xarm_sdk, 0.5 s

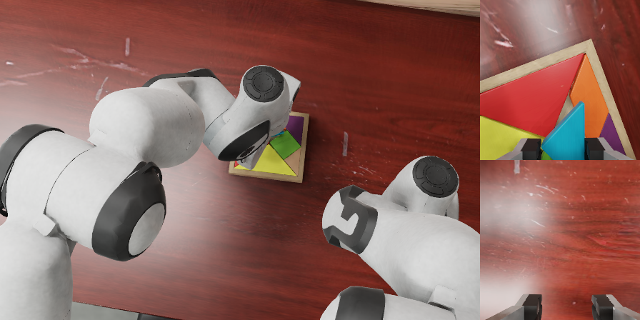R 413 -296 102, 0 0 -100, 8 -100 0, 39. L 574 -31 51, 11 -5 -99, 94 -31 12, 32. Camera 91 -64 1226, 33 6 -94, 19 -98 0
right.set_servo_cartesian([413.4, -296.1, 101.9, -179.9, 0.0, 4.7])
right.set_gripper_position(430)
left.set_servo_cartesian([573.8, -31.2, 50.8, 172.8, 0.9, 71.9])
left.set_gripper_position(352)

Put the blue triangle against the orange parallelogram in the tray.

right.set_servo_cartesian([413.3, -296.0, 102.1, -179.9, 0.0, 4.7])
right.set_gripper_position(448)
left.set_servo_cartesian([579.6, -37.8, 43.6, 171.5, 0.2, 92.6])
left.set_gripper_position(282)
